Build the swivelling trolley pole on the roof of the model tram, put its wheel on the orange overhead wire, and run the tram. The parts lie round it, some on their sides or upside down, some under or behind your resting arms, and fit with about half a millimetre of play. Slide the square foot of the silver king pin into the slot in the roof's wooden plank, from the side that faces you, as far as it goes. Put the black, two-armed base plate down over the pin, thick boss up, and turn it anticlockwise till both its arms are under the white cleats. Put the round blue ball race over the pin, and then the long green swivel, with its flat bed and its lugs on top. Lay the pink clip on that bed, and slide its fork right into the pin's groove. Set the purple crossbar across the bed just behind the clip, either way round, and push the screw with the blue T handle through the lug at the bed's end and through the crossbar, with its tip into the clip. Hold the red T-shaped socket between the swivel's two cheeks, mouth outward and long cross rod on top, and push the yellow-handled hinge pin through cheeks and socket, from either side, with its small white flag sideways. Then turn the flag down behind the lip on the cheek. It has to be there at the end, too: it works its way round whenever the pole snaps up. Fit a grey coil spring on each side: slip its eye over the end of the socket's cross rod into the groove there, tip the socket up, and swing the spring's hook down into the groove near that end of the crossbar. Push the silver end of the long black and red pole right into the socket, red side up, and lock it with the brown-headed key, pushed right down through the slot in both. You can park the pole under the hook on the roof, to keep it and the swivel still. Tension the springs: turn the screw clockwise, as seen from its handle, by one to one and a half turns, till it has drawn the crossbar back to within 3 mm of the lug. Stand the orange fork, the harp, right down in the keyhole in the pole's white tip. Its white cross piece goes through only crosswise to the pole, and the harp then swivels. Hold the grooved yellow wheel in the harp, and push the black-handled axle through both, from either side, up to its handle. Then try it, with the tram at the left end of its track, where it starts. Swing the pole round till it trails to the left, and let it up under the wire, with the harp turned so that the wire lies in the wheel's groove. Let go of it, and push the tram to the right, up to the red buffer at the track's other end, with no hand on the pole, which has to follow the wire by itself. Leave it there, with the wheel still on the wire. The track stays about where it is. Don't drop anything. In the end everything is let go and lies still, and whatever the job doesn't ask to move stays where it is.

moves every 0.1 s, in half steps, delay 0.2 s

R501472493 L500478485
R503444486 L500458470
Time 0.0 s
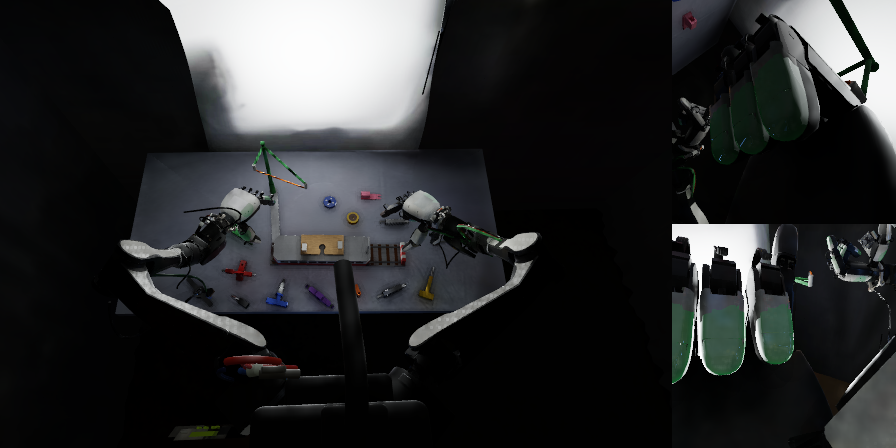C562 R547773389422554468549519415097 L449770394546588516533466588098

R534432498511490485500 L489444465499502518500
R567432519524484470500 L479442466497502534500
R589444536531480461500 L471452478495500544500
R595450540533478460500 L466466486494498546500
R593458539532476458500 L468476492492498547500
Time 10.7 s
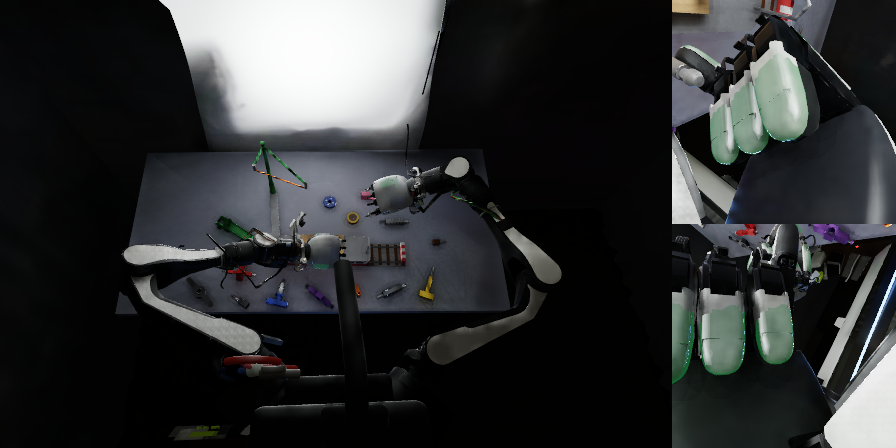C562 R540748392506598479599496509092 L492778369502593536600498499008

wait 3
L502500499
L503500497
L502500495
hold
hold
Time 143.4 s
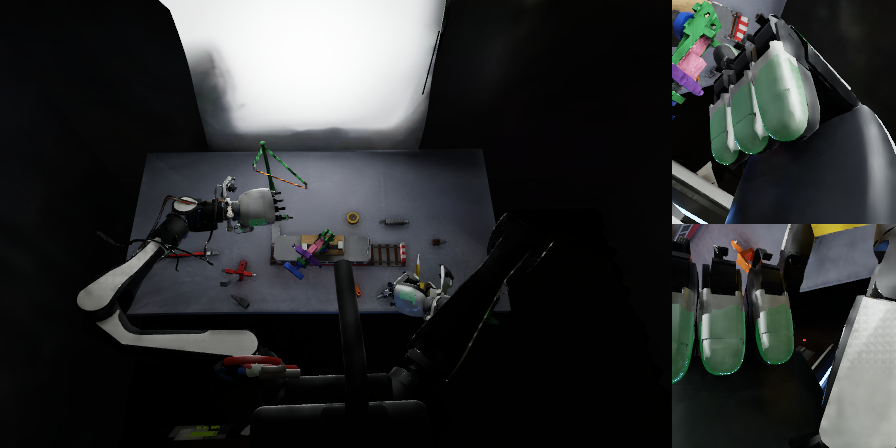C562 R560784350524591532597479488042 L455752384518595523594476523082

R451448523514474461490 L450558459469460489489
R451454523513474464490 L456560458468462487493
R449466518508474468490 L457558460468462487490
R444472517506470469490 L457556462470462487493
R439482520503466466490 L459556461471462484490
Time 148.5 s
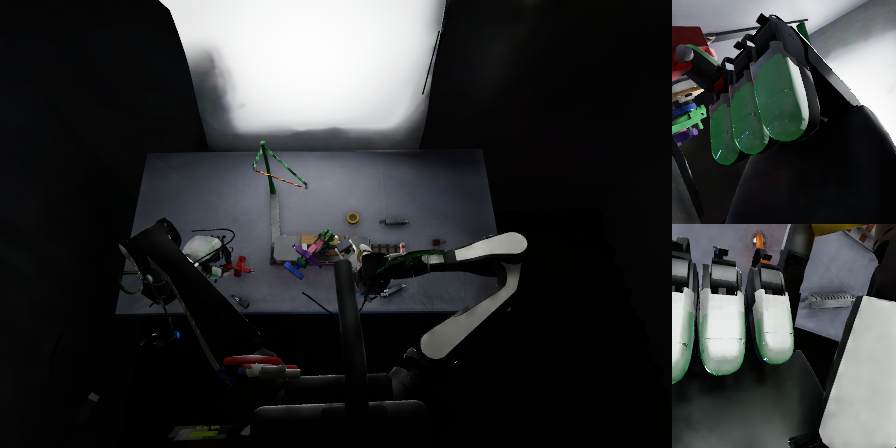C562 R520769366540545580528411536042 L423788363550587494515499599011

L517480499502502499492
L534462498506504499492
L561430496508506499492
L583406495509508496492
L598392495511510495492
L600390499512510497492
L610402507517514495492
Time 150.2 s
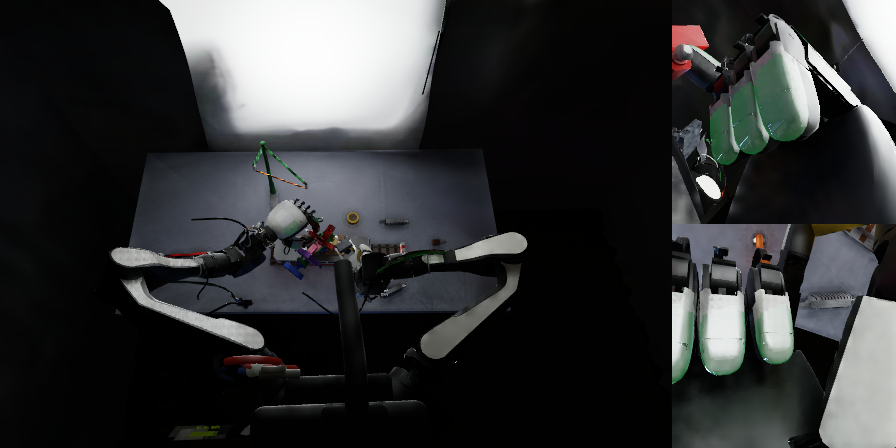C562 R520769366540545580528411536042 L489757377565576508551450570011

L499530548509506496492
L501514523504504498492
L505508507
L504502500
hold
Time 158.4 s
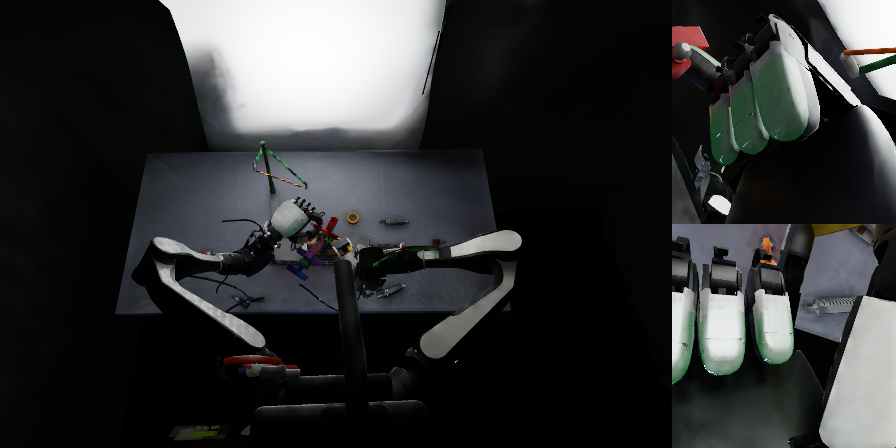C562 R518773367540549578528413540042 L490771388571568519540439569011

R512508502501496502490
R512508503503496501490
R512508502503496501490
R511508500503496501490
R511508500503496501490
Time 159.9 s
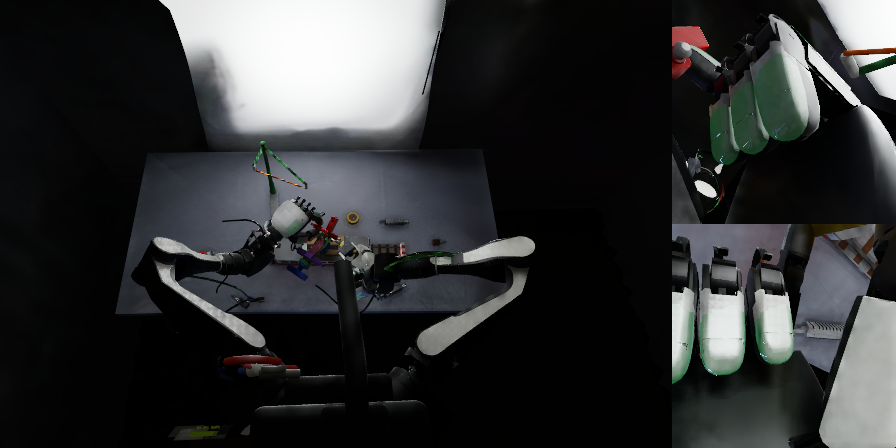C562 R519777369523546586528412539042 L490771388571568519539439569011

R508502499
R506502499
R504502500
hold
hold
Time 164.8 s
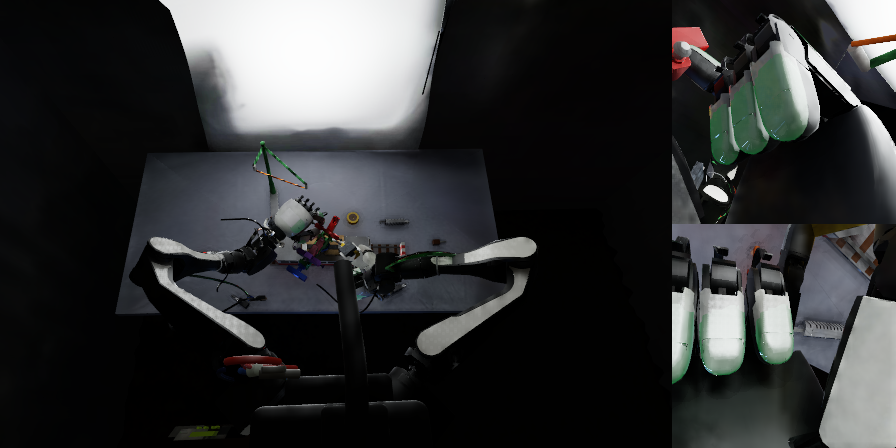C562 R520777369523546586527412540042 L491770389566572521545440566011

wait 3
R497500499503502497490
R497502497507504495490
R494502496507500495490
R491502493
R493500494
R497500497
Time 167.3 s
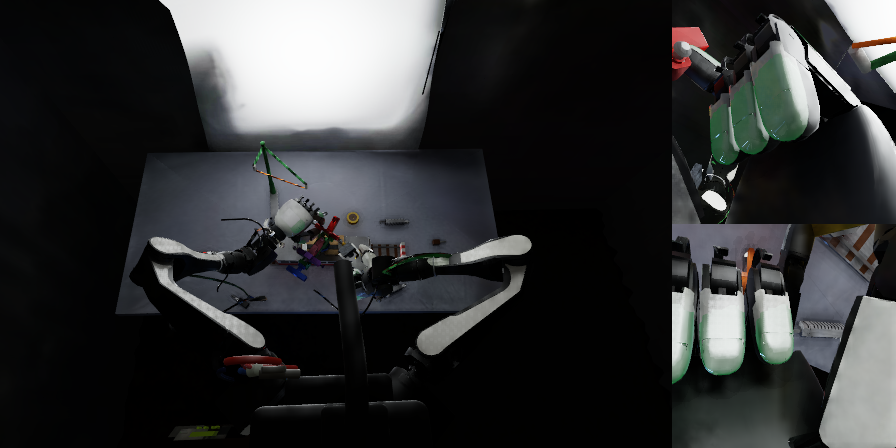C562 R520777369526542587525410536042 L491771389566572521544440567011

R489500509
R485500511
R485500511
R484500509
R485500511
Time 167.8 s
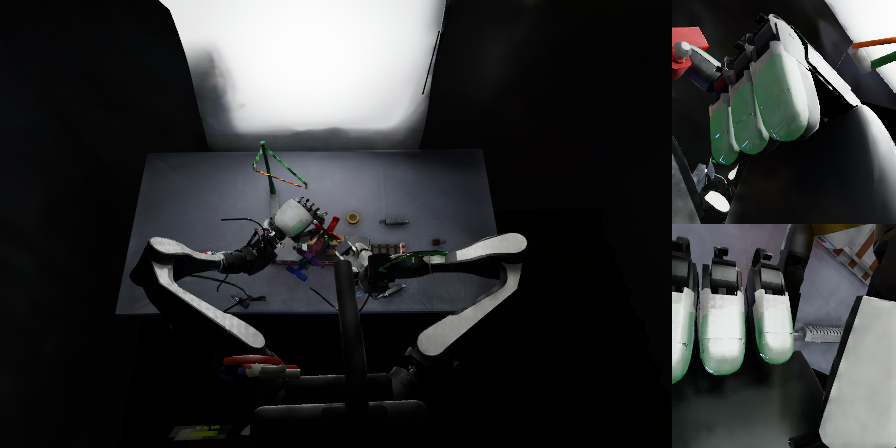C562 R518777371527543586525410537042 L491771389566572521544440567011

R483500512
R500500500
R500500500500500500490
hold
hold
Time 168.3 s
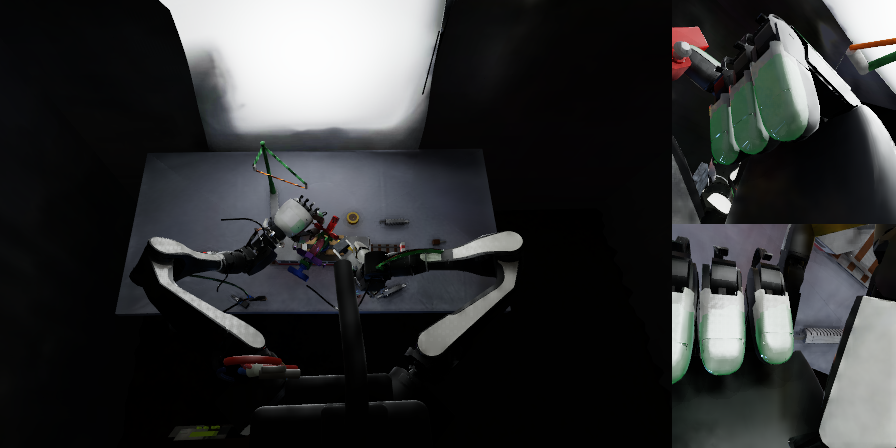C562 R517777372528543586524410537042 L490771389565573522544440567011

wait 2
L497498497
L494496496
L495498498
L498500496
hold
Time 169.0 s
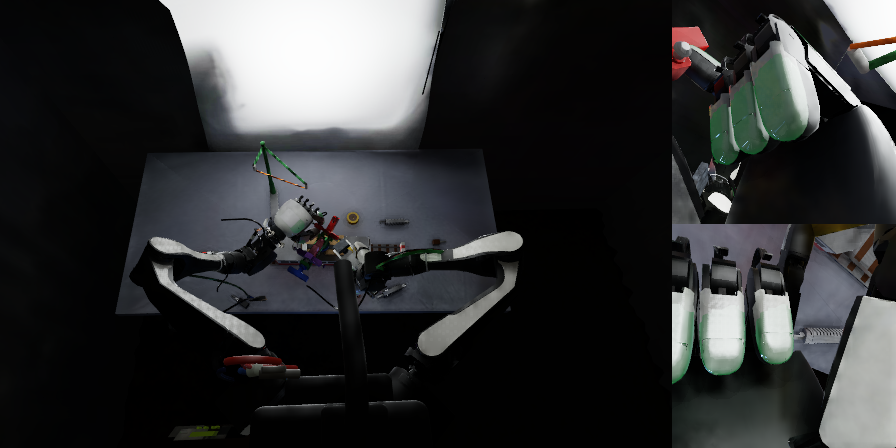C562 R517777371528543586524410537042 L490771389565573522544440567011

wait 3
R499500503492500506490
R498500505483500512490
R497500503492502506490
R495502498506502498490
R492502497519498489490
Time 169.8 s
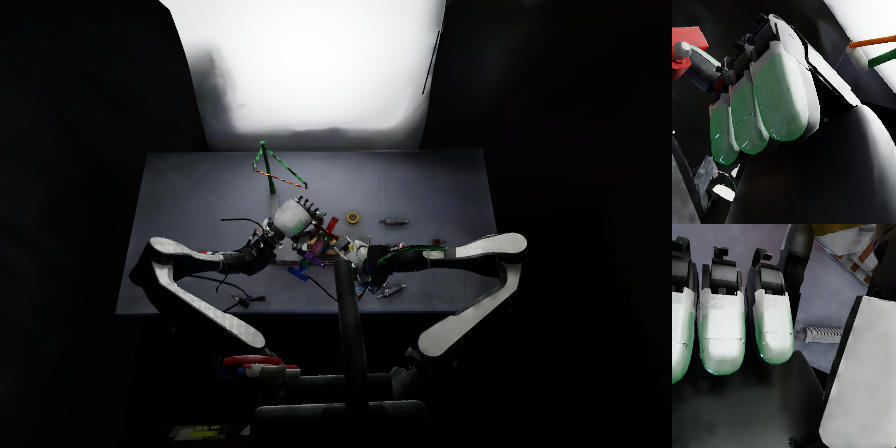C562 R517777372526547584526412541042 L490771389565573522544440567011

R493500499524496485490
R493498503514496492490
R494496507
R495498509489498509490
R495500509478500516490
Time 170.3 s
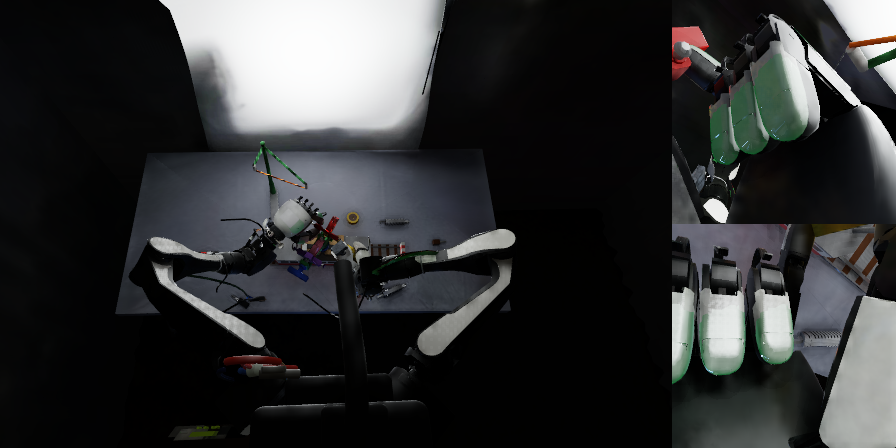C562 R517777372530537588521408532042 L490771389565573522544440567011

R500500500500500500490
R500500500500500500490
R495500498
hold
hold
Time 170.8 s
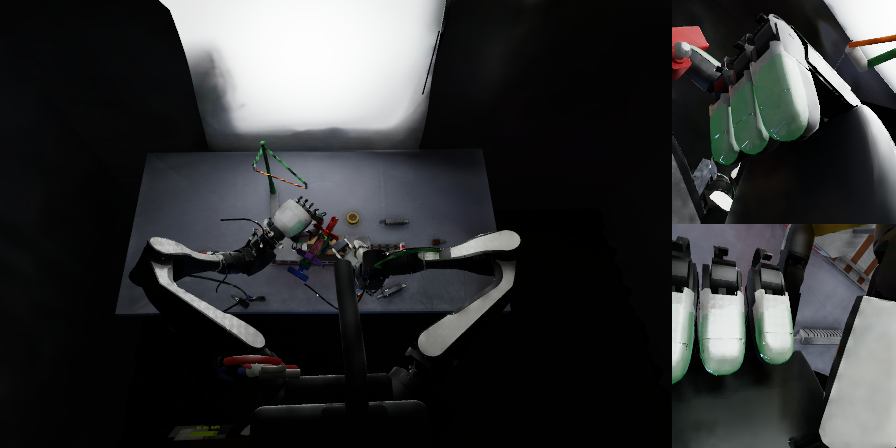C562 R517777372529543586522410537042 L490771389565573522544440567011

hold
hold
R498498501490500507490
R499496503480500513490
R499498498493502505490
R498500496512498493490
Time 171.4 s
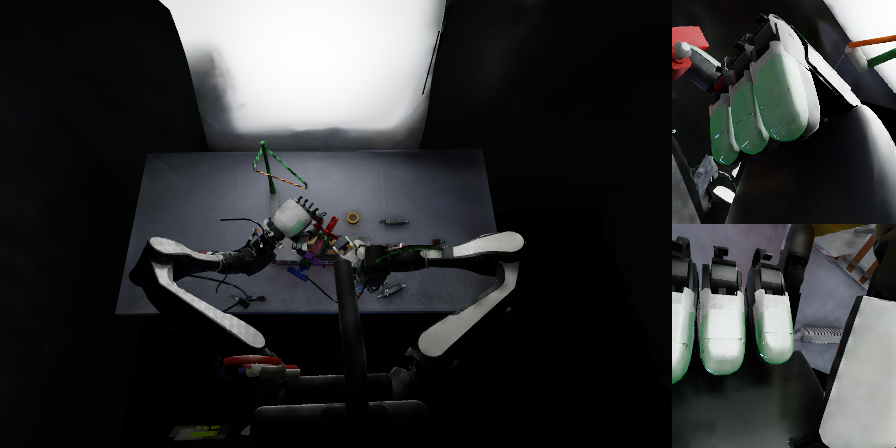C562 R517777373527548584525413542042 L490771389565573522544440567011

R497500497524498485490
R495502498528496484490
R494498501507496495490
R495496504488496507490
R498496505487500510490
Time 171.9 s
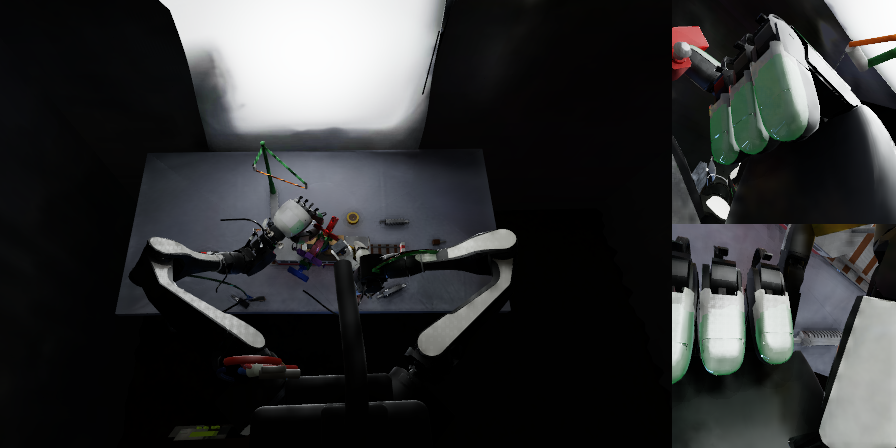C562 R517777372530538587520408533042 L490771389565573522544440567011

R497496503494502507490
hold
hold
hold
hold
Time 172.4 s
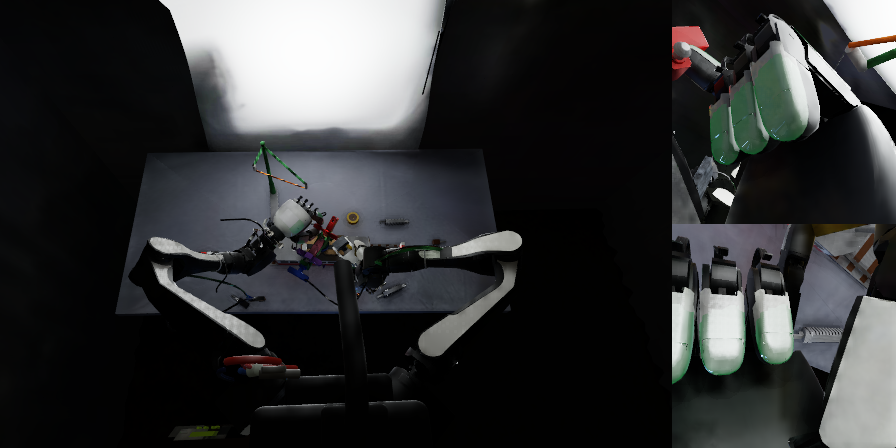C562 R517777372529545585523411539042 L490771389565573522544440567011

hold
R498498501492500508490
R498498501482500514490
R497500499495500504490
R497502499512500493490
R496502500524498485490
R490500498528496484490
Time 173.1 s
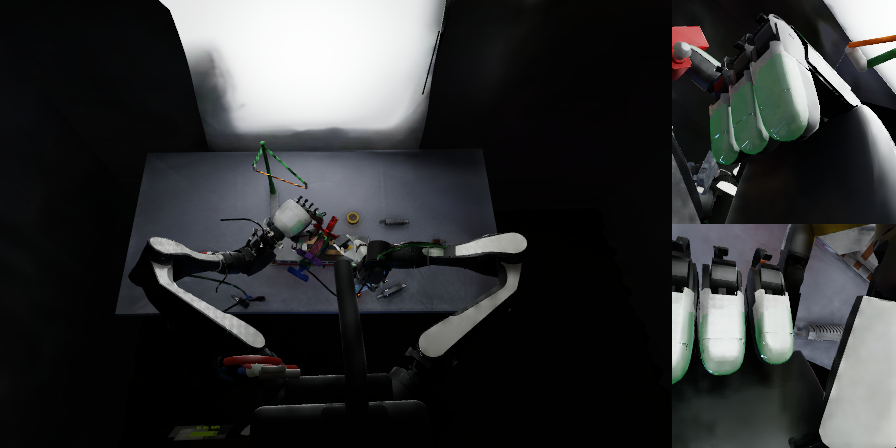C562 R517777372528549583526413543042 L490771389565573522544440567011

R492498501507496495490
R493496505486496508490
R494496507487500510490
R495498504495502509490
R494500502
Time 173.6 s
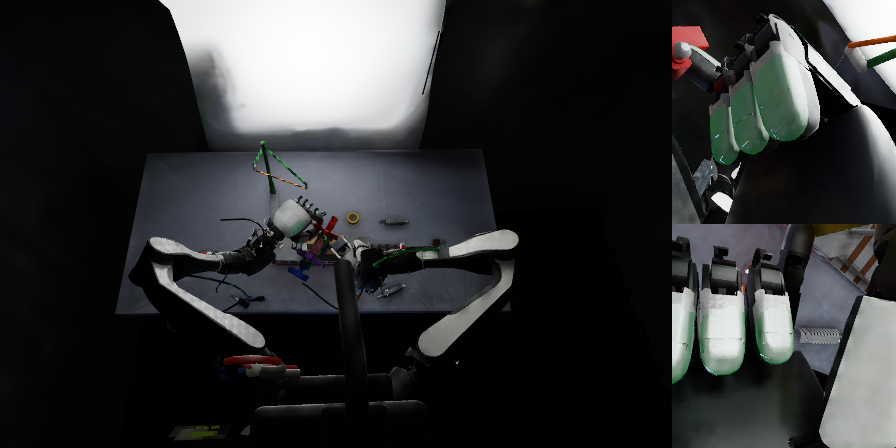C562 R517777373529543585521410538042 L490771389565573522544440567011

R494498502
R494498502
R494498502
R494498502
R494498502
R494498502
R494498502
R494498502492500508490
R494496502482500514490
R496498500495500504490
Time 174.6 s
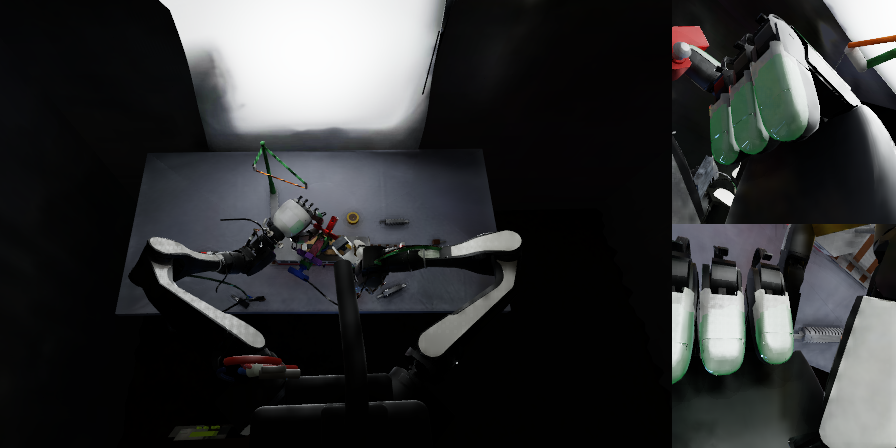C562 R517777373529546584523411540042 L490771389565573522544440567011

R495500498513498494490
R492502497525496487490
R492500497528496484490
R492498501507496495490
R493494503488496507490
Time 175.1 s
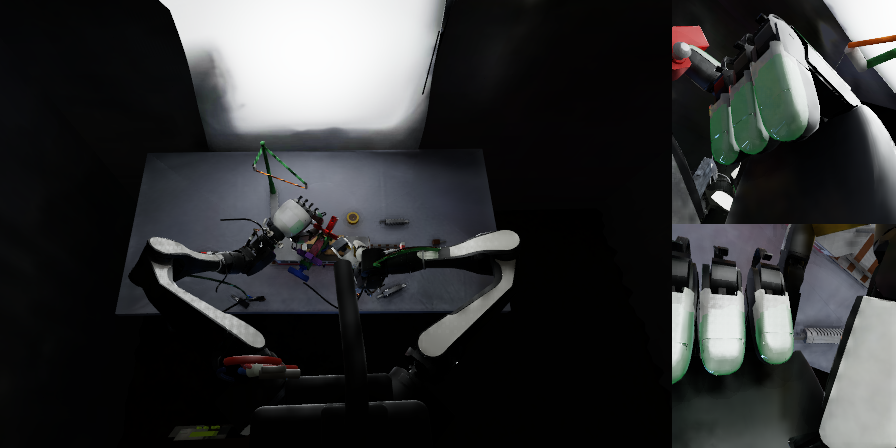C562 R517777372531541586522409536042 L490771389565573522544440567011

R495496504487498510490
R494498502495500509490
R494498502
R494496502
R494496502
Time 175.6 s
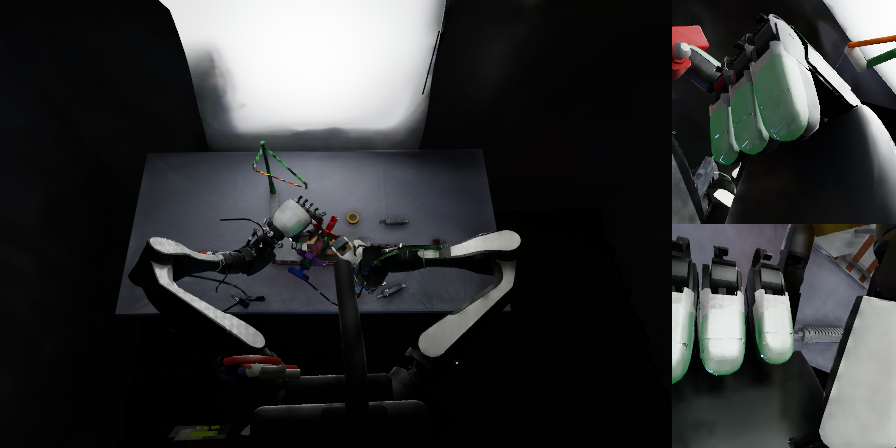C562 R517777373530545584523411539042 L490771389565573522544440567011

R494496502
R494496502
R494498502
R496498502
R496496502
R501498497
R506500493
R507498495 L502504499
R506498498 L504508498
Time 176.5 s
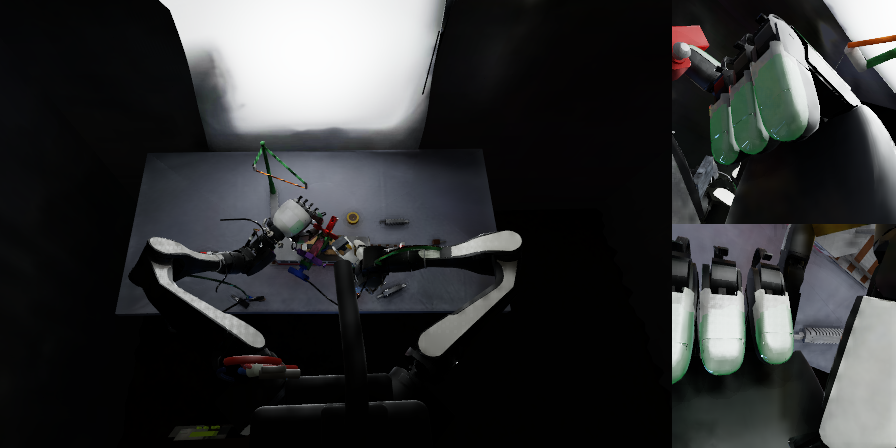C562 R517777373529545584524411539042 L490771389565573522545440567011

R506498499 L499508498
R506498499 L498506496500500500492
R504500498 L498502494
R502500499 L496502495
R501498502 L497498497
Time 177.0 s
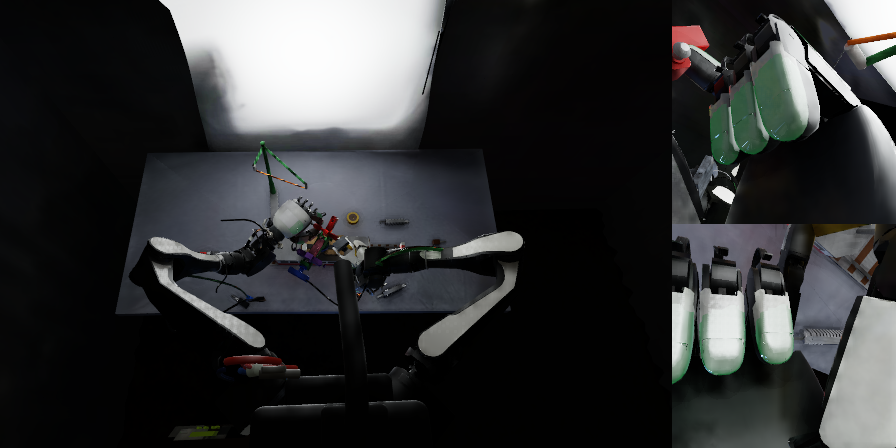C562 R517777372528545585524411539042 L490771389566572523544439566011

L501494497
L506496499
L510498502
L510502502
R501498502 L509504505
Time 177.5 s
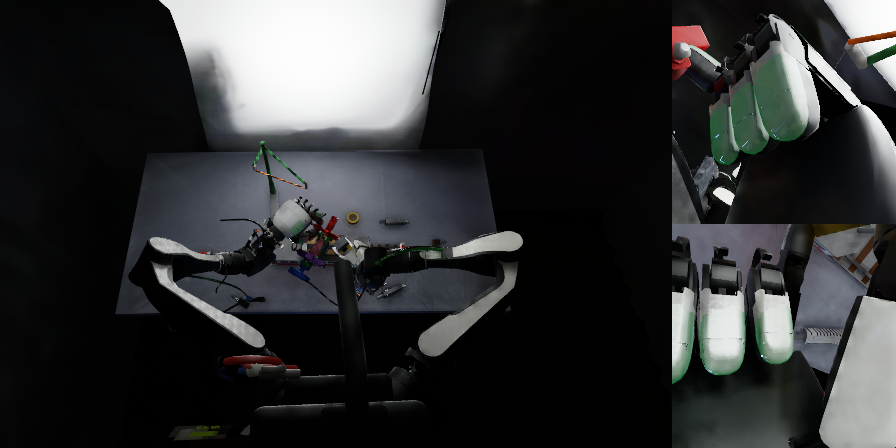C562 R517777372528545585524411539042 L490771389565573522544440566011

R498500501 L503508503
L504510498
R496500502 L500508496
L498504494
L499502498
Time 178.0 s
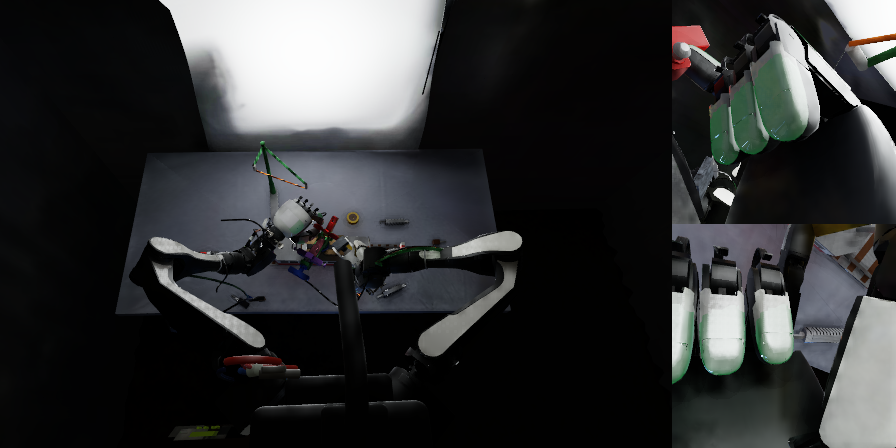C562 R517777372529545585524411539042 L490771389566572522544439566011

L501500502
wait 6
R504500498 L500500500
R508500494
R507502495507500495490 L500498500493500503492
R507502497513500490490 L501498502485500504492
R506500499496500500490 L497500499500500496492
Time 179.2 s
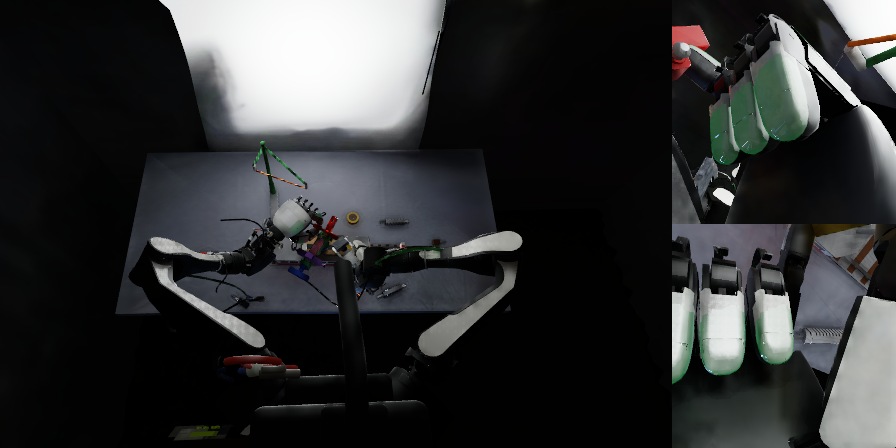C562 R517777372528545585524411539042 L490771389565572522544440566011

R507496501477500512490 L497502493522500484492
R509500501493504503490 L503496497508500494492
R507504497517506488490 L507492501483500512492
R504502498513502490490 L504496500489500509492
R502498499496498502490 L497500497505500496492
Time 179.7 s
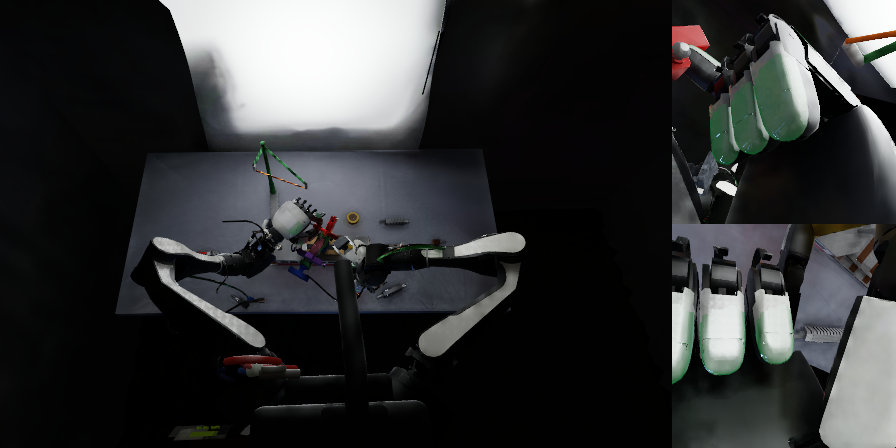C562 R517777372528545585524411539042 L490771389566572522544439567011

R507498501484502509490 L498498496514500483492
R507500501481504512490 L500500496516500482492
R506502499494504502490 L502496499504500494492
R507504495508504494490 L503492503492500506492
R505504496515500489490 L503492503486500513492
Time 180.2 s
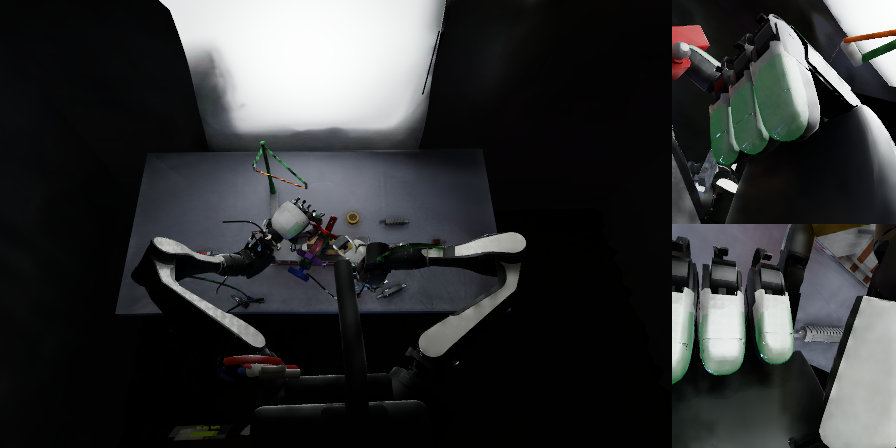C562 R517777372526549583525413543042 L489771389568569525541436565011

R506504498516498487490 L501492502484500513492
R507500501504500494490 L502496499496500502492
R506498504493502503490 L500498496509502490492
R508498503484502509490 L500498496517502484492
R507500501481504512490 L500498496516500482492
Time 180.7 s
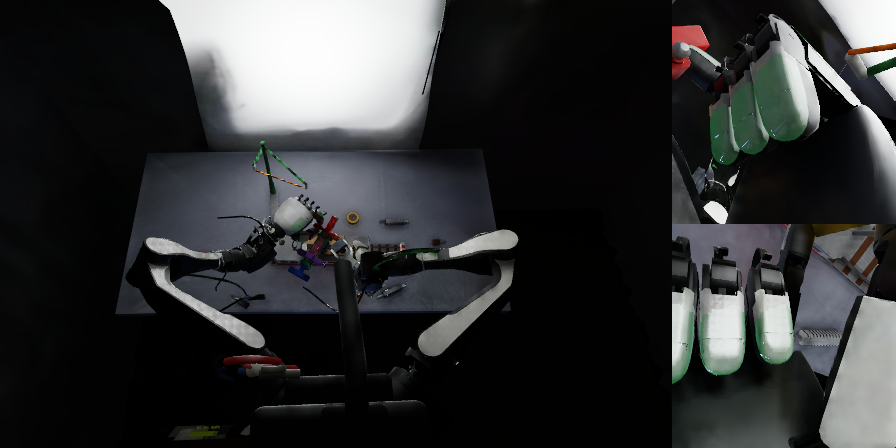C562 R517777372529540587521409535042 L490771389563576519546445570011

R506502498498504501490 L503494501498500496492
R504504494517504488490 L504492505483500512492
R504502498513500490490 L503496501491500508492
R503500501497498499490 L500500496504500498492
R505500502494500502490 L503498497506500493492
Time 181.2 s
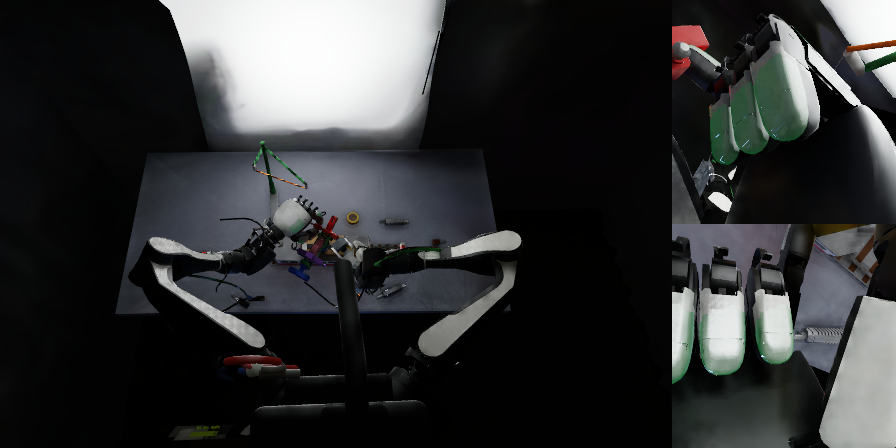C562 R516777372529543585523410537042 L490771389565573520544442568011

R507500501 L504498498505502496492
R504502500
R504502500
R504500500
R504500500
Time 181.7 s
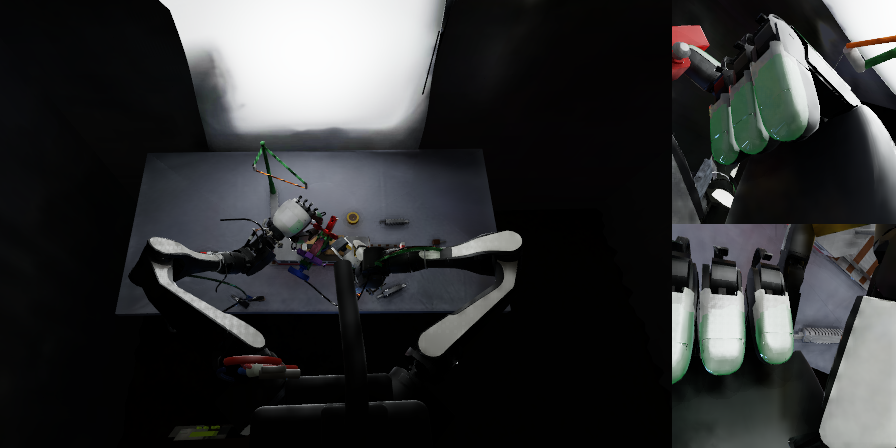C562 R517776372528544585523411539042 L490771389566572522544440567011

R504500500
R504500500
R504500500
R504500500
hold
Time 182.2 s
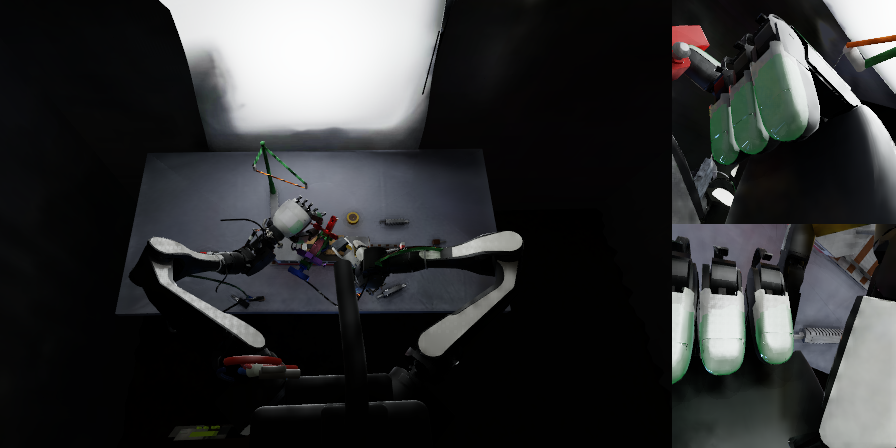C562 R517777372528544585523411539042 L490771389566572522544440566011

hold
R506502498 L497498499
R509506492 L495496498
R508506492 L497496497
R506504493 L497496499
R507504495 L496496500
R505504496 L496496500
R505504496 L496496500
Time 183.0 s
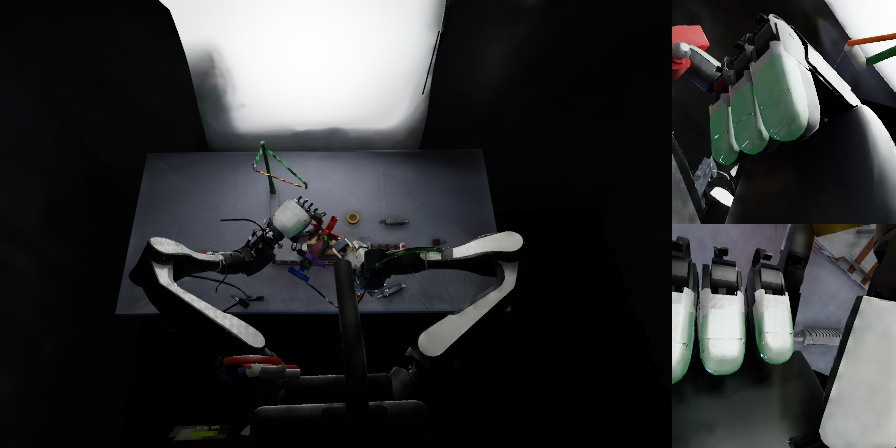C562 R517777372527544586524411538042 L490771389566572522544439566011

R505504496 L497496499
R505504496
R505504496
R505502496
R505502496
R503502497
R503502497
hold
L501496502494498501492
L502490504485498500492
L500492500501500497492
L499494498522500495492
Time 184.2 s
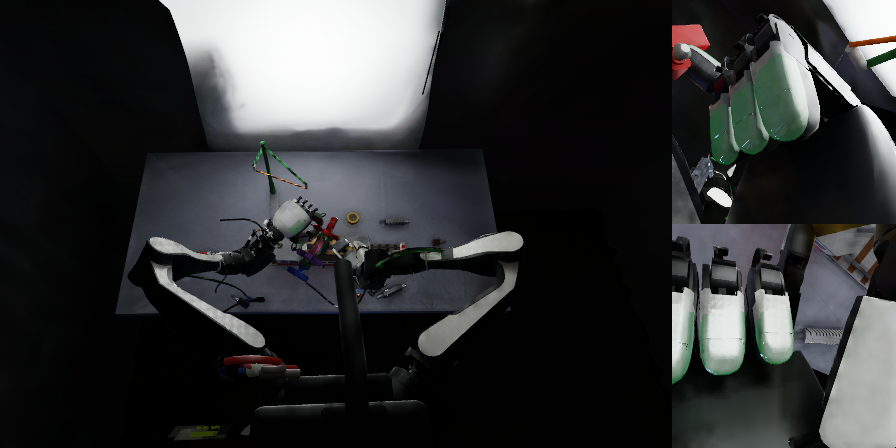C562 R517777372527544586524411538042 L490771388566572519544442569011

L501492502515500494492
L501490506496500495492
L499492507494500502492
L500492504502498506492
L500492504
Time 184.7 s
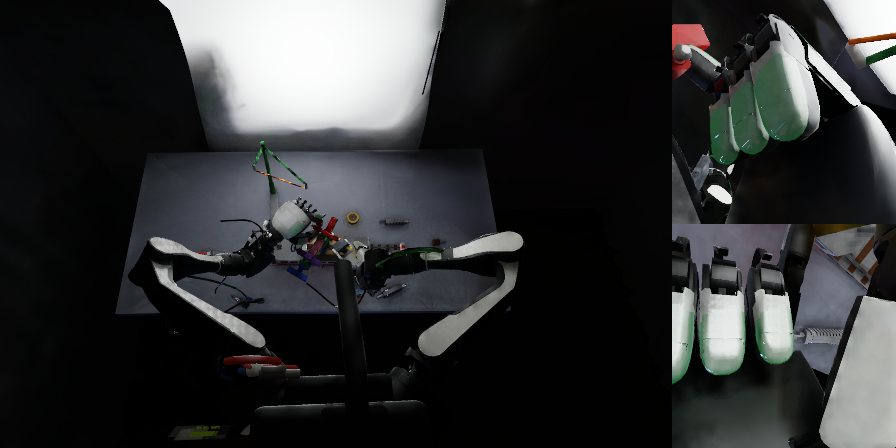C562 R517777372527544586524411538042 L490770387568571521543440567011

L500492504
L500492504
L500492504
L500494504
L500494504
L500492504
L500494504
L497500503496500500492
L495506504489500500492
L494506502489500500492
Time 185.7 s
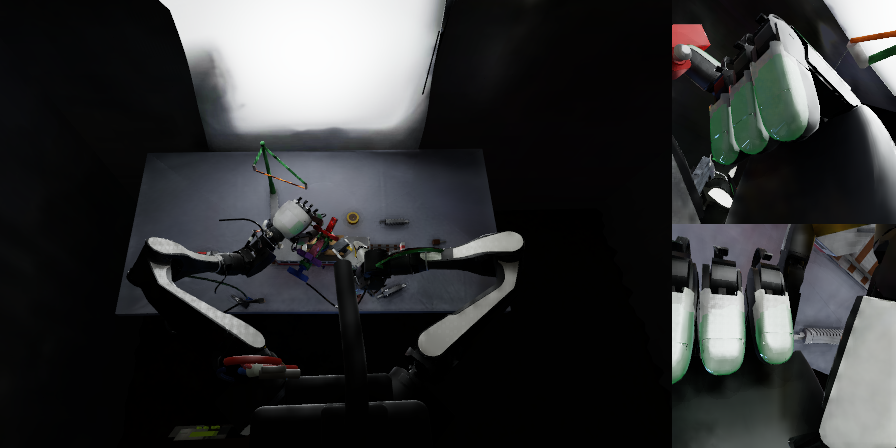C562 R517777372527544586524411538042 L490770387565573520544441568011

L496506495505500496492
L495506489517500495492
L498504490517500493492
L498502496500500496492
L499500503489500500492
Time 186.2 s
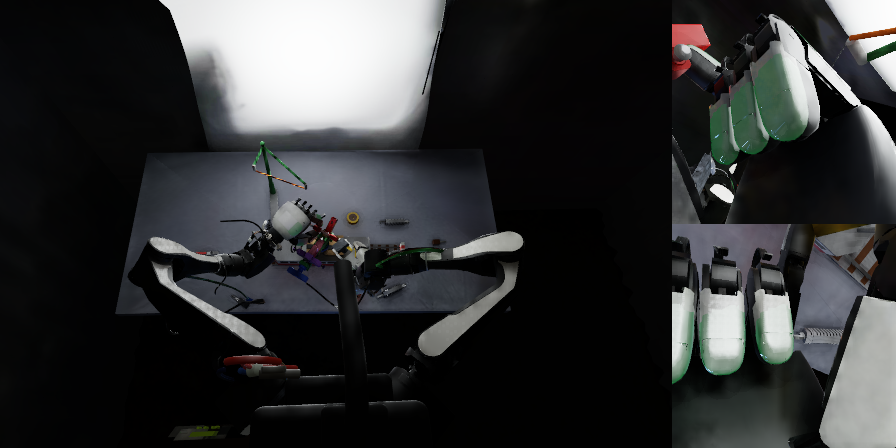C562 R517777371527544586524411538042 L489770387567570523543438566011

L498500501493500503492
L497502499499500507492
hold
hold
L497504499
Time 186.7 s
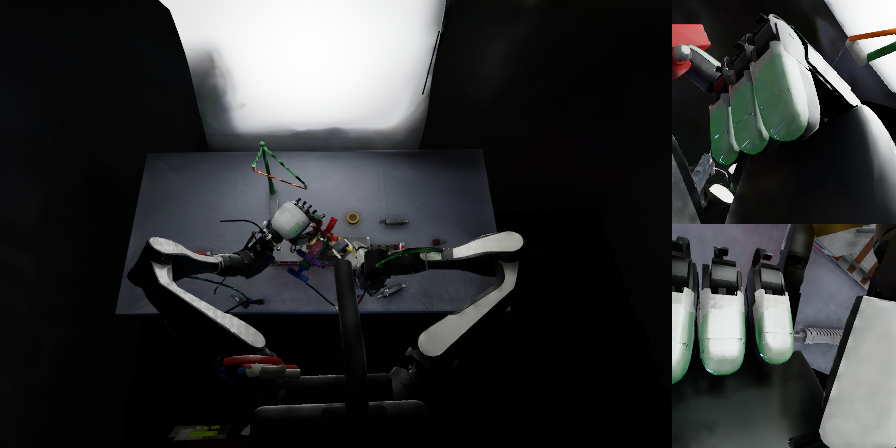C562 R517777371527544586524411538042 L489770387567571522543439567011

L497504499
L497504499
L497504499
hold
L497504499
L502506506496500506492
L505510511492500512492
L505510511493498509492
L501512506504498498492
L496516502514498487492
